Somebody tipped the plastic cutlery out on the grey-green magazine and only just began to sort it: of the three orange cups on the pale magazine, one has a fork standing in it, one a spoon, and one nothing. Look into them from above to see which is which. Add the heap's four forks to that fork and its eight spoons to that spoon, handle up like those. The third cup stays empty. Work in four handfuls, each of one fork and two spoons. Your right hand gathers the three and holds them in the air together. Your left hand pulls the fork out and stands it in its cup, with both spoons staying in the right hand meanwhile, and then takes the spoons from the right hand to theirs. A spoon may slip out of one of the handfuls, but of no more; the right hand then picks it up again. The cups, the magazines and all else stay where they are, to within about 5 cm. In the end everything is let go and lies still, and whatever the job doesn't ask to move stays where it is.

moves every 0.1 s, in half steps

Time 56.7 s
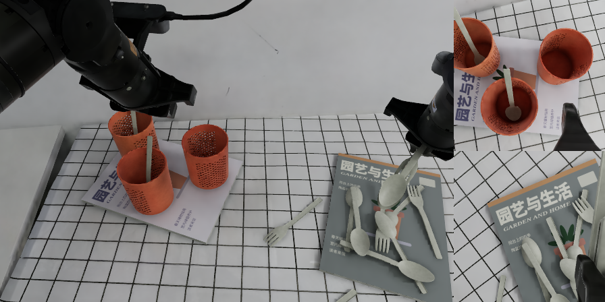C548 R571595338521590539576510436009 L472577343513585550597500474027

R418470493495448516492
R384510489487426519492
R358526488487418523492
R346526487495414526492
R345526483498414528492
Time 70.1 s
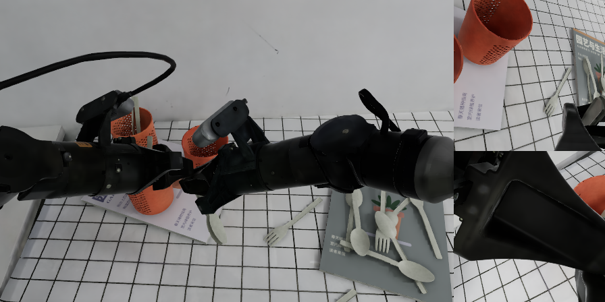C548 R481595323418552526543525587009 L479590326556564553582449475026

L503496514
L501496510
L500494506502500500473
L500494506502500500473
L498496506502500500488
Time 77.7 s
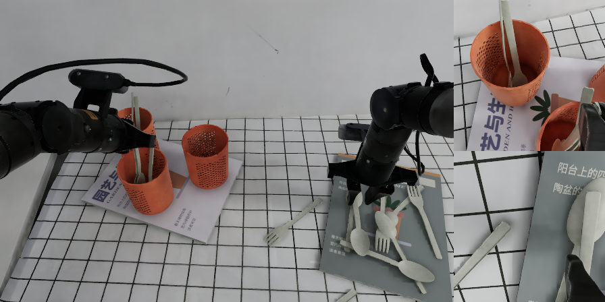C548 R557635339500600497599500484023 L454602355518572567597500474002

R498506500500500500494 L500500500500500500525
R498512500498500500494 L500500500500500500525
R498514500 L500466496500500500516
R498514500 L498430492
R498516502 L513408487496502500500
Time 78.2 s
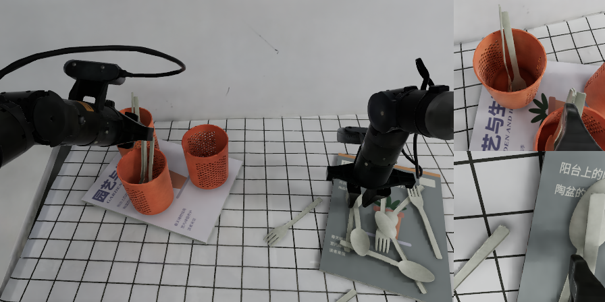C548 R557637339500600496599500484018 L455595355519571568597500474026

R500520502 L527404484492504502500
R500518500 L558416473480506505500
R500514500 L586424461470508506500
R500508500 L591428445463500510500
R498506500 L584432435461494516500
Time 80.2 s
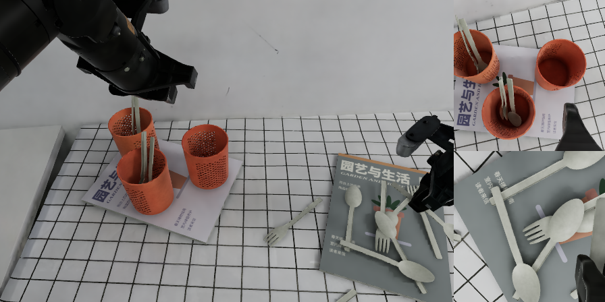C548 R575618326475596510567509574009 L473571345514584552596500474026

R516460461536430506493
R503474478518462505493
R497486490504488504493
R494488492
R494490494
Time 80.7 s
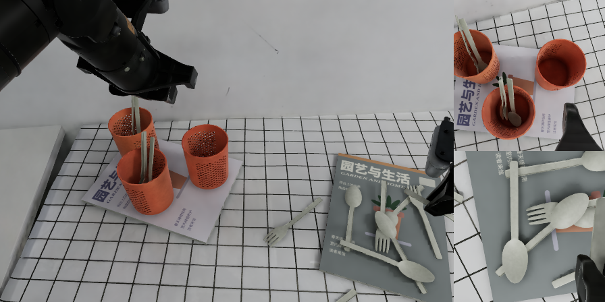C548 R577616323471594515548501588009 L473571345514584552596500474026

R494490494
R496490496
R498492498
R498494500
R500496502
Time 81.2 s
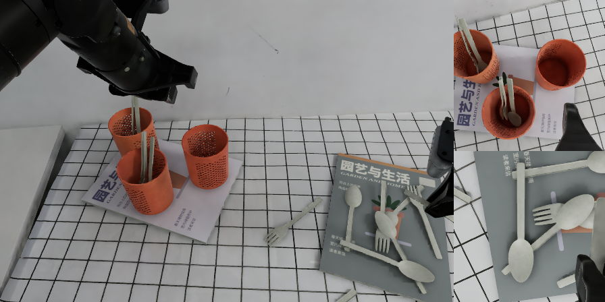C548 R576615322469594514547503588009 L473571345514584552596500474026

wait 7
R459530488493500482493 L500500500500500500500
R419562475484500463493
R394586466477504449493
R392596464475506442493
R435584474484506459493
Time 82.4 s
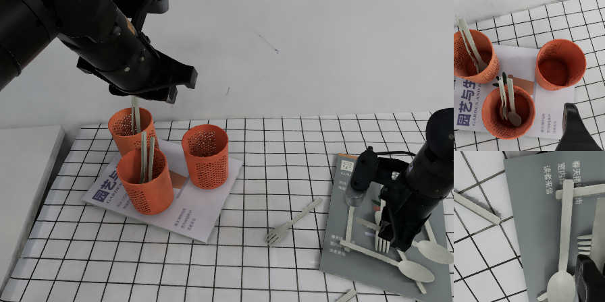C548 R558626316495600500546502589009 L473571345514584552596500474026

R474566491495506478493
R500544504502502492493
R504538502
R504530498
R504524498
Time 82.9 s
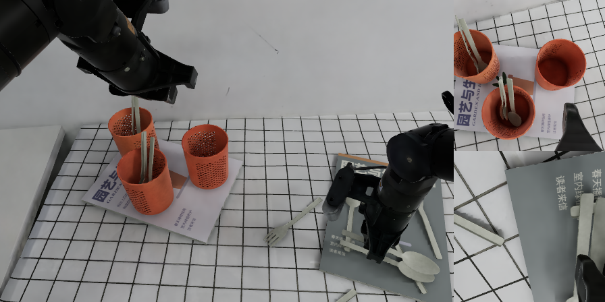C548 R556632316500600499548500588009 L473571345514584552596500474026

R504520498
R504516496
R504516496
R504514496
R504514496
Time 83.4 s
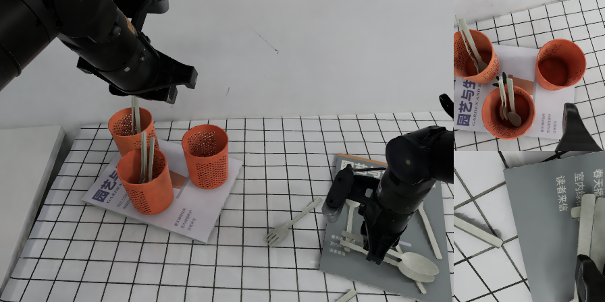C548 R556634316501600500548500588009 L473571345514584552596500474026

R504512498
R502506498
hold
hold
hold
R498506500498500498493
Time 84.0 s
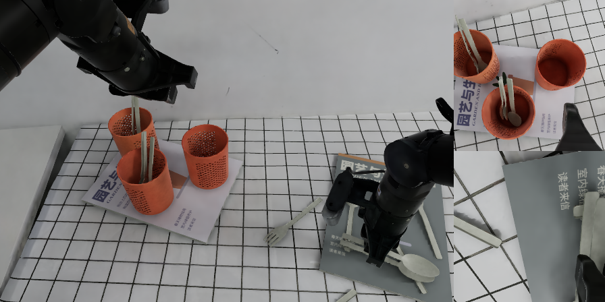C548 R556635315502600499547500588009 L473571345514584552596500474026

R498512502498500496493
R498516502
R500518504
R500514504
R500512500
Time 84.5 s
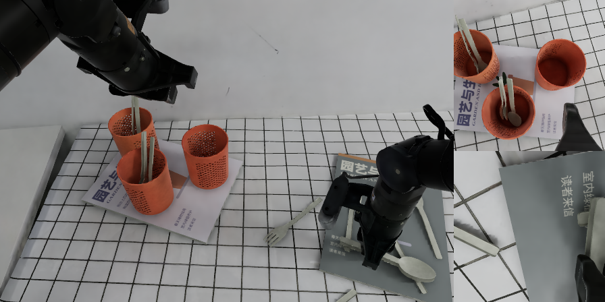C548 R556638316503600499547500588009 L473571345514584552596500474026

R500506500
hold
R500514500500500500514
R500524500500500500509
R500520500500500500505
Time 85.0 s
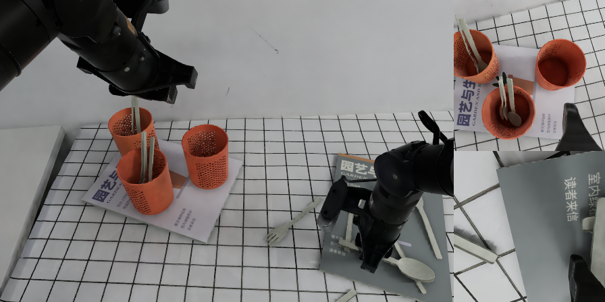C548 R556641315503600499547500588018 L473571345514584552596500474026

R500510500
hold
hold
R500502502500500500483
R500502502500500500483
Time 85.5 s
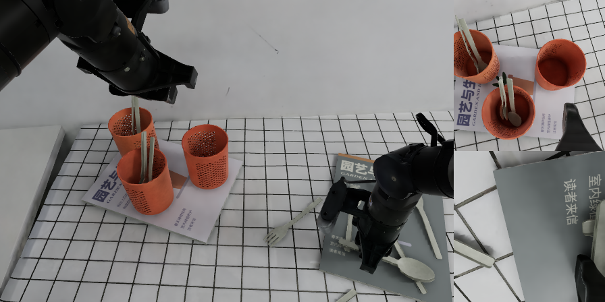C548 R556641316503600499547499588009 L473571345514584552596500474026

R500502498498500500492
R500502498498500500492
R500502498498500500492
R498468498500504500492
R494434500500508498492
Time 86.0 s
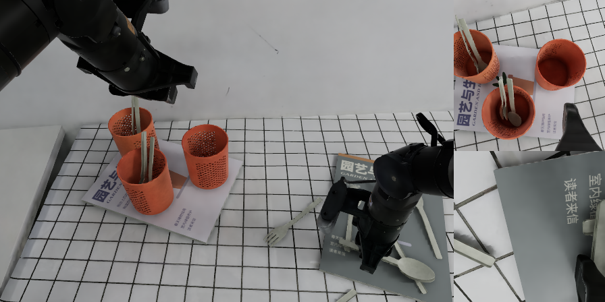C548 R556640315504600499548499588009 L473571345514584552596500474026

R482430503504544494492
R472438506511576491492
R465454508517600489492
R463460510523608489492
R461458510529612492492
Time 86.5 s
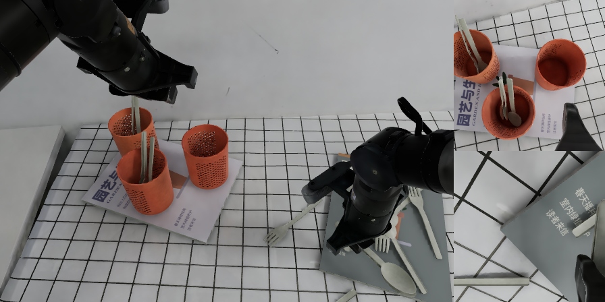C548 R549632316512599502587489549009 L473571345514584552596500474026

R459458510530612494492
R459456510534612498492
R459454510538612500492
R457454508540614504492
R457454508544614509492
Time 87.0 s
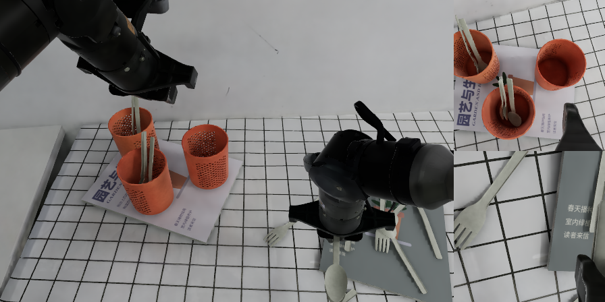C548 R539625317520597514594485470009 L473571345514584552596500474026

R458452506545612515492
R458452504549612519492
R474462505533576514492
R490474503518540507492
R502484504506514500492
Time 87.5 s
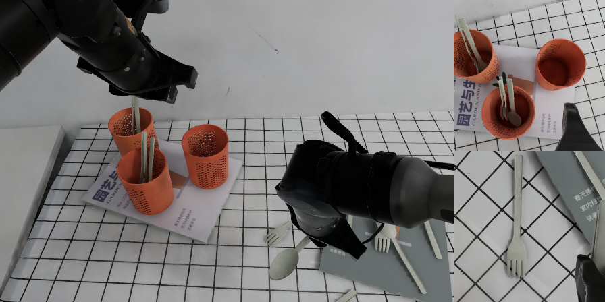C548 R532620317522594525564505424009 L473571345514584552596500474026

R504486504504504498492
R504488506
R504488506
R504488504
R502492502
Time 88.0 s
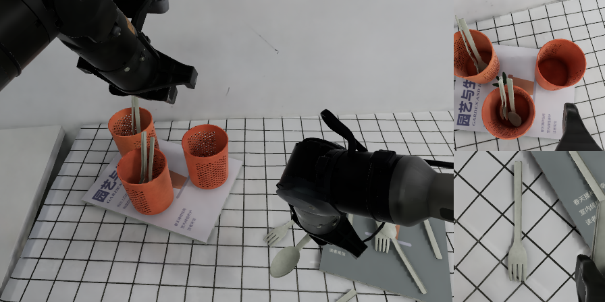C548 R533620317524594525564505423009 L473571345514584552596500474026

R502494500
R500496500
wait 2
R492524538485500513492
R486552573470498526492
R478576601460496538492
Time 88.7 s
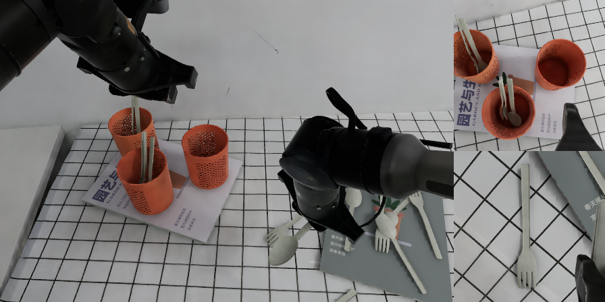C548 R533621322520596519562503422009 L473571345514584552596500474026

R472588609455494544492
R474576573470494532492
R482562535485496519492
R488544507496498508492
R488534503
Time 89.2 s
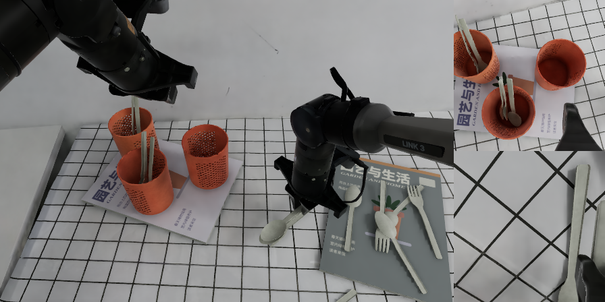C548 R530635335503600500563498422009 L473571345514584552596500474026

R492526502
R496524498
R496522496
R496518496
R498516496
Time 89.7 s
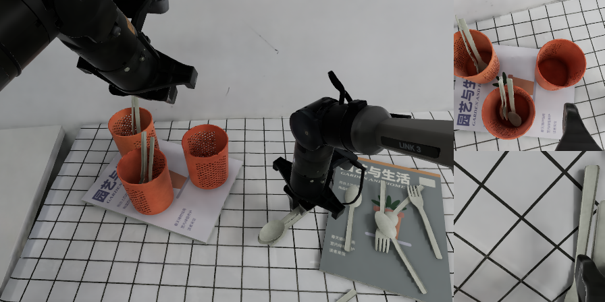C548 R530636336502600501563499422009 L473571345514584552596500474026

R496516496
R496516496
R498514496
R498508498
hold
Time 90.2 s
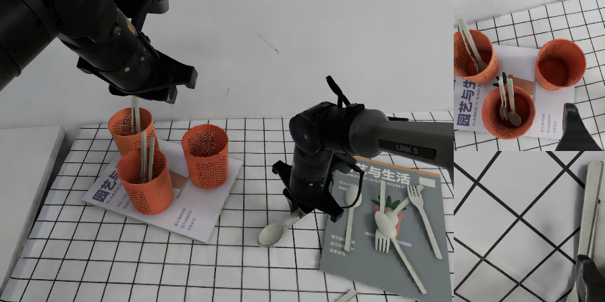C548 R530638335501600500563499423009 L473571345514584552596500474026

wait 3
R498504500
R496510502502500502492
R496514502
R498516500
R500514498
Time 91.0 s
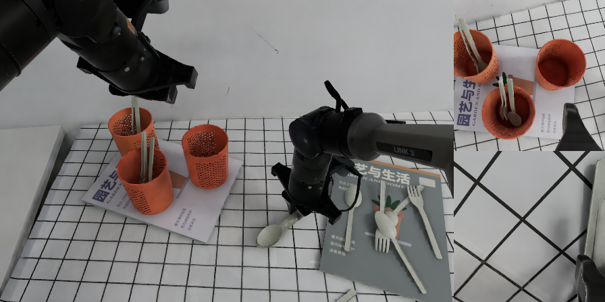C548 R529641336500600501563500422009 L473571345514584552596500474026

R500512498
R500506500
hold
R500510500500500500514
R500518500500500500509
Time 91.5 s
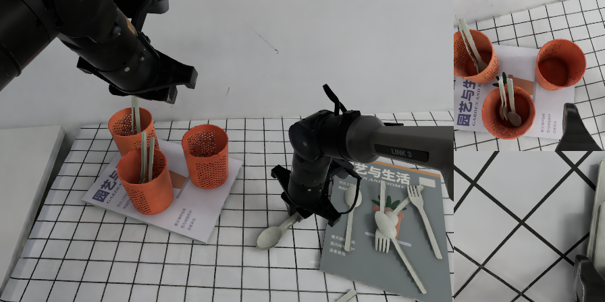C548 R529642336500600501563500422015 L473571345514584552596500474026

R500516500500500500505
R500510498
R500506498
R500506498
R500506498500500500483
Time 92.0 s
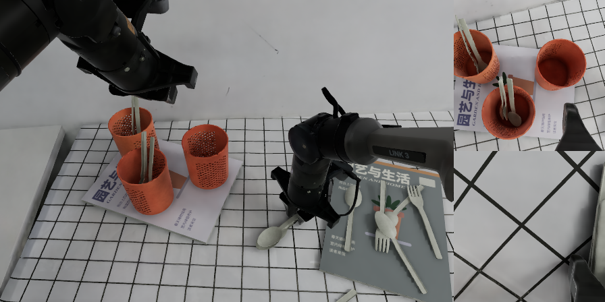C548 R529643336500600501563500422014 L473571345514584552596500474026

R500506498500500500483
R500506498498500500492
R500504498498500500492
R500504500500500498492
R500466500
R500428500
R473408490499478512492
R445394481501458524492
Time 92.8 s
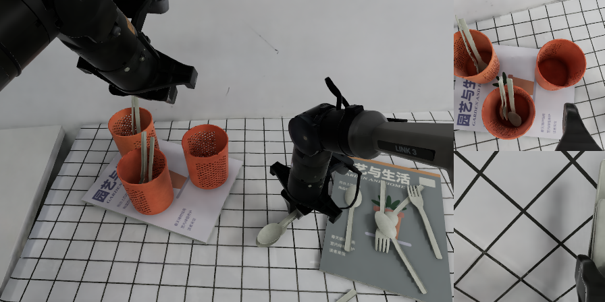C548 R527637335498600500567501426009 L473571345514584552596500474026

R408406469508426541492
R384422457515406553492
R374424457529396560492
R374422459540396564492
R380412465555402561492
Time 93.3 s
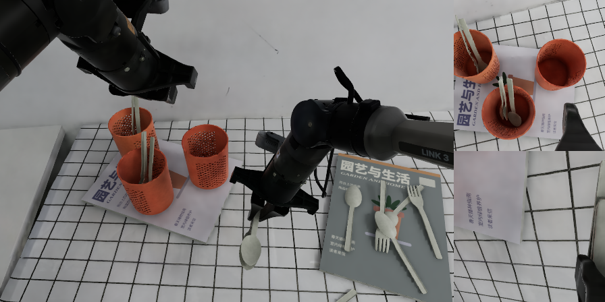C548 R505625326462592498591538483009 L473571345514584552596500474026

R385402471567408562492
R401394480577418556492 L509518456497508480500
R413390487585426551492 L517538411494518458500
R430390496592436543492 L521546383497516440500
R442390501596446538492 L519540381504508432500
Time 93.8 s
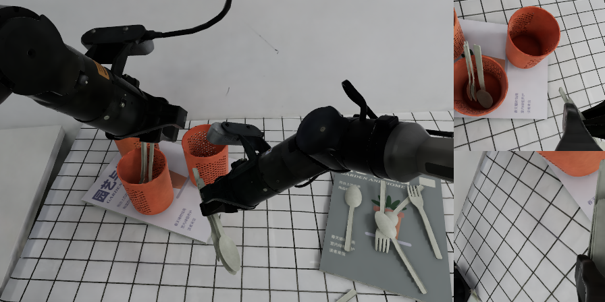C548 R486609322429570510563555555009 L475579330535582546592478468026

R457396508599456528492 L504542394510492430500
R469400510601464520492 L489546405514480433500
R483424509571478512492 L489526445511482455500
R492444506540488508492 L493504480509488476500
R494460500516494507492 L498490502507494490500
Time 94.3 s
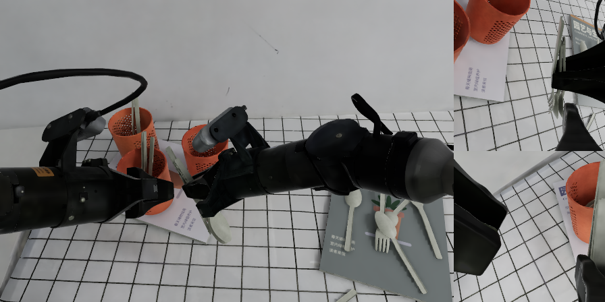C548 R482599324420555526545525585009 L474586314556565552583450473026

R496466496508496506492 L498490506506496496500
R496468496506496506492 L496494504
R496468496504498506492 L498496502
R496472498504498506492
R496480498
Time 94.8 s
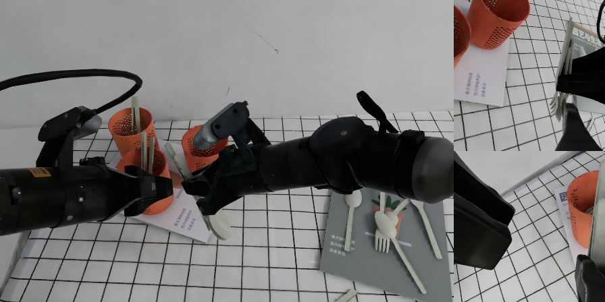C548 R482597324419553527545524586009 L474586315556563554582450474026

R496488498
R496492498
R496494498
R498496498
R498496500
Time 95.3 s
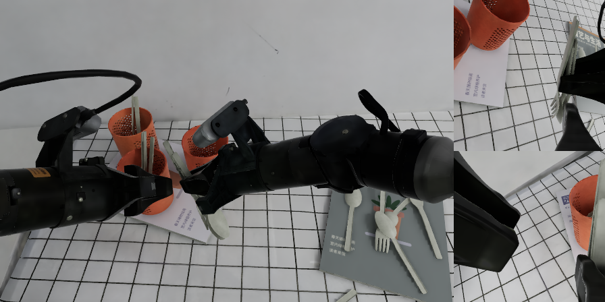C548 R481596324419552526544524587009 L474586315556563555582450473026

hold
hold
hold
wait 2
L495490544500500502500
L491480588502502504500
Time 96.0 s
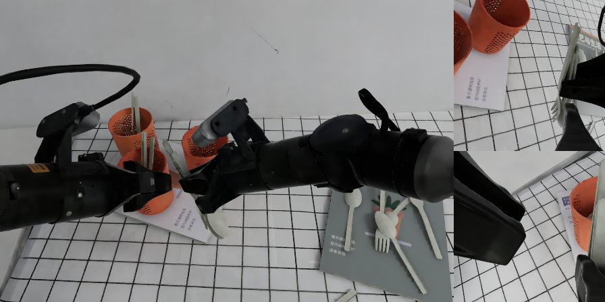C548 R481595324418552526543524587009 L473584318555562556583450473026

L493478592
L498490572
L506500542
L512504527
L511508519
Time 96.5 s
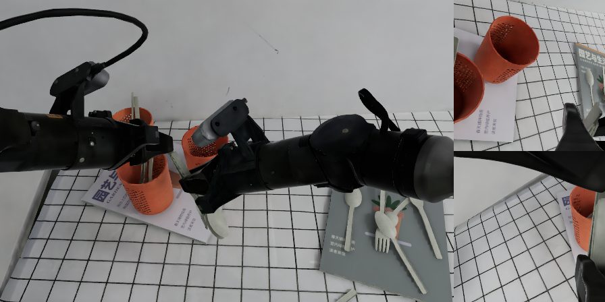C548 R481595324418552526543524587009 L473583331555562556583452473026

L511506515
L507502510
L506500506
L506500504500500500474
L506500504500500500474
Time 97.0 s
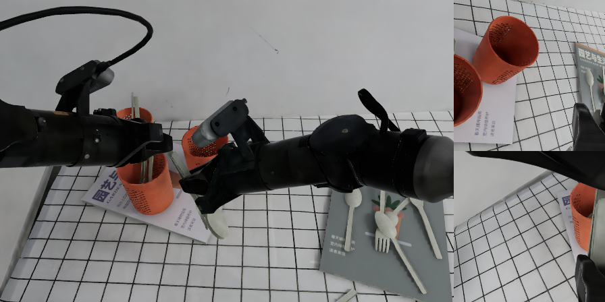C548 R481595324418552526543524587009 L474583332555563555583451473012

L504500504498500500488
L498504506
L498504506
L498504504
L496502504
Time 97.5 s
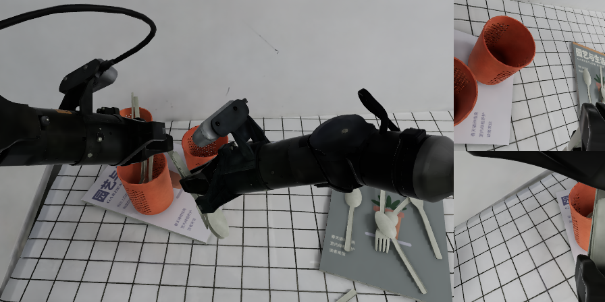C548 R481595324419552526544525586009 L475583332556563554582451472001

L496502504
L498502502
L496502502
hold
hold
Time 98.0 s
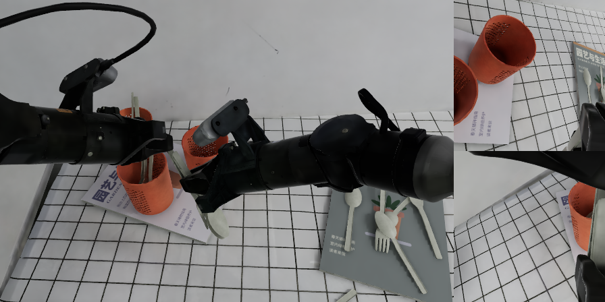C548 R481595324419552527544525586009 L475583332556563554583450473001

L498500502504502506500
L498500502507504512500
L496500502511506519500
L494500504513506523500
L490500505515506525500
L490498505513506523500
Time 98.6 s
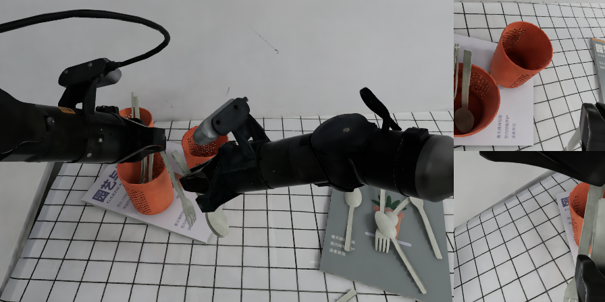C548 R481595324418551527544524587009 L472584334547567557588465468001

R500504500 L490494505506504508500
R500504500 L486494507
R500504500 L485444517504496504500
R500504500 L491394526509488513500
L486378541511482517500
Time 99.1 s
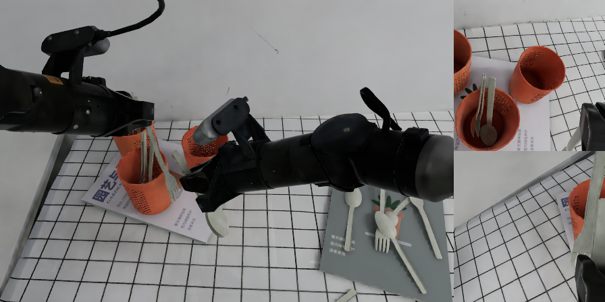C548 R481595324418551527544524587009 L467574340539566564592475469001

L477394553509480519500
L464442576505482516500
L457476594503486514500
L450496605503488514500
L446500611505488514500
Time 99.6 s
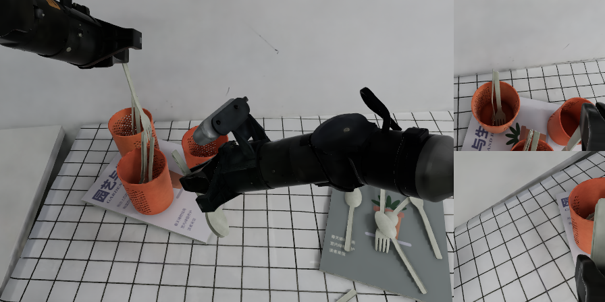C548 R481595324418551527544524587009 L457564361522566572597488481001

L447496613505488516500
L447494615507488516500
L456504602503492512500
L463516586499494510500
L476534565494498506500
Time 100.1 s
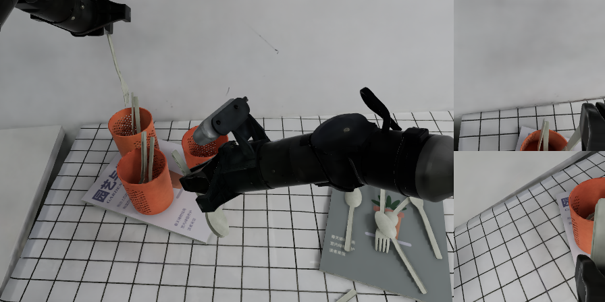C548 R481595324418551527544524587009 L445566385509565575599499489001

L487546549490502501500
L499560524488502501500
L506566504488504499500
L511576487492504498500
L511586483
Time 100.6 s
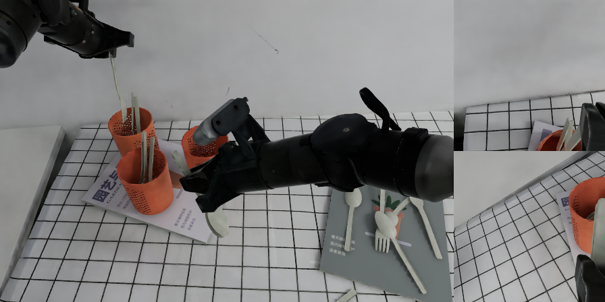C548 R481595324418551527544524587009 L442581390506571570599501490001

L511584479
L509574478504502494500
L511556481506502494500
L511546483506502494500
L511528487506502496500
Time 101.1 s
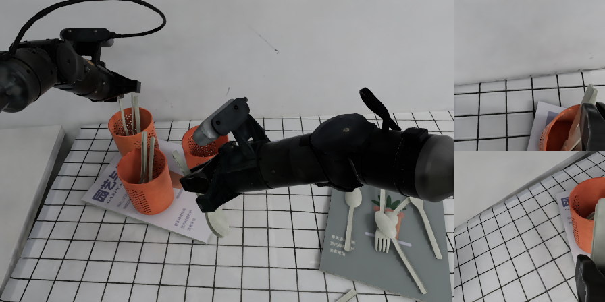C548 R481595324418551527544524587009 L440603385507573568599501489001

L513516489506502496500
L512498493506500496500
L514486495506500494500
L514484495504500494500
L514484495
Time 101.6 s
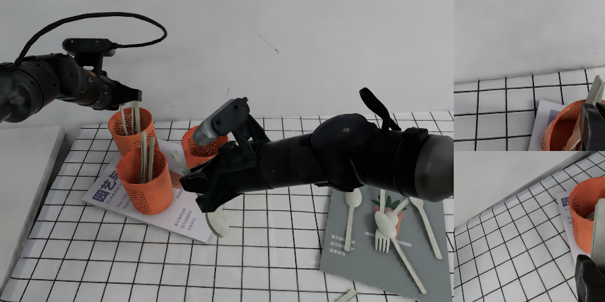C548 R481595324418551527544524587009 L440605385507572569599501489001

L514484495
L514484493
L512486495
L508490496
L506494498
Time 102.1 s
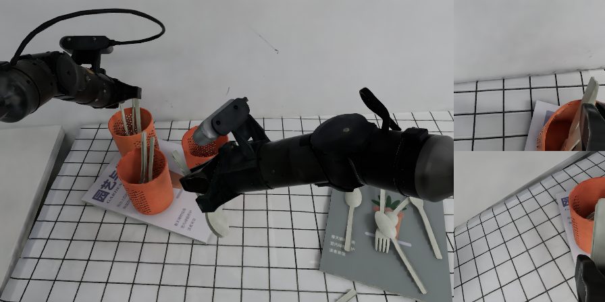C548 R481595324418551527544524587009 L441603384508571570599499489001

L504500500
hold
hold
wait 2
L500500500500500500527
L500500500500500500527
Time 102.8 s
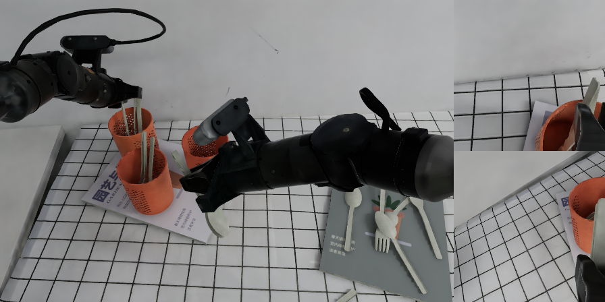C548 R481595324418551527544524587009 L441603384508571570599499489017

L500500500500500500517
hold
hold
hold
hold
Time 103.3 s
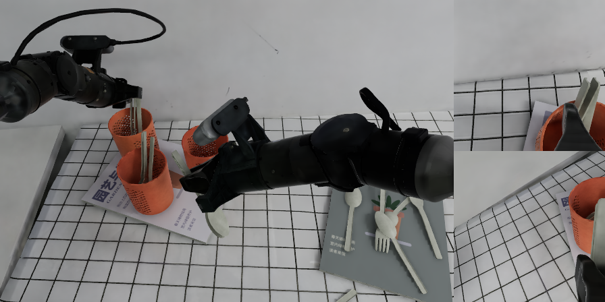C548 R481595324418551527544524587009 L441603384508571570599499489026

L500464496
L498430492
L512412473498502496500
L524410457498504494500
L550436425495508486500
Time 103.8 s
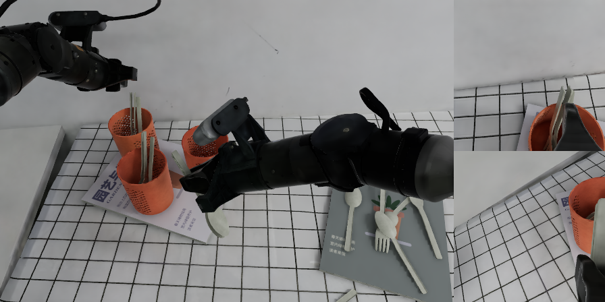C548 R481595324418551527544524587009 L444590380511570571599497487026

L572460402493510480500
L581480382492512473500
L581492376490512471500
L575498372490512471500
L571498372490512473500
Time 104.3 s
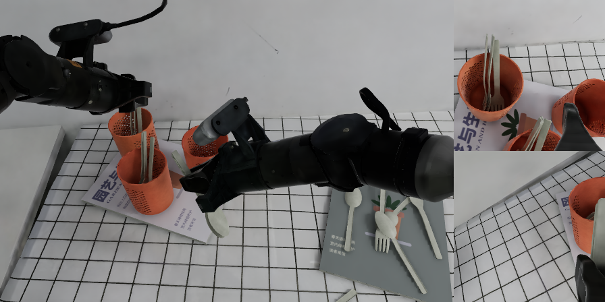C548 R481595324418551527544524587009 L460584356529569566596479480026

L564502369492512473500
L560506367492512473500
L552514367490510471500
L548518367490510471500
L540524366490510473500
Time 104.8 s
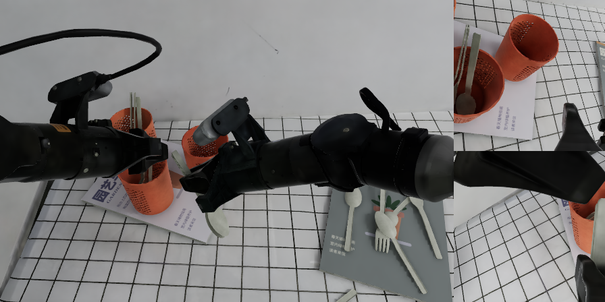C548 R481595324418551527544524587009 L471586327547566559588459475026

L536530366490510473500
L523520413493506482500
L512510461497504490500
L502500492
hold
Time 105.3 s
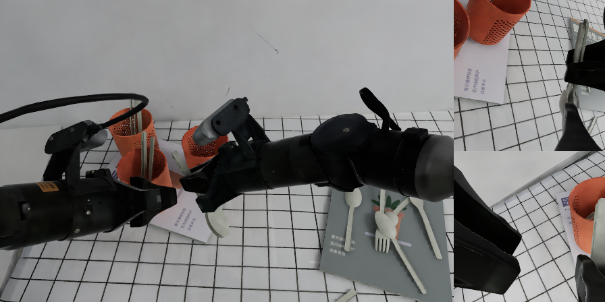C548 R481595324418551527544524587009 L475589313556562555582450473026

hold
hold
hold
L502496538496498494500
L506490574493496488500
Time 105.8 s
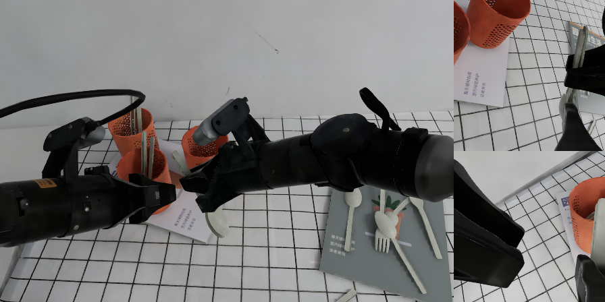C548 R481595324418551527544524587009 L475588316557561555581448474026

L512488579495498490500
L514494565494500494500
L514500541
L512502527
L513504519
